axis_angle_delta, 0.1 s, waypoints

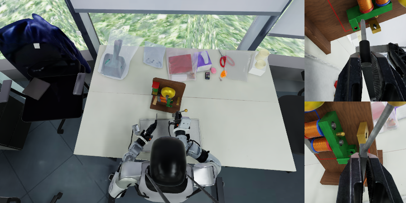R 299 -64 170, 98 5 -18, 1 -97 -24, 6. L 251 53 117, 82 -58 6, -25 -26 93, 12. Camera -33 51 1038, 41 2 -91, 4 -100 -1

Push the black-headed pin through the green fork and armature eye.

right position: 0.0 0.0 0.1; rotation: 0.79 -0.49 0.36 0.6; gripper: 0.0
left position: 1.9 -3.4 -1.1; rotation: -0.61 0.78 0.11 12.0; gripper: 0.0
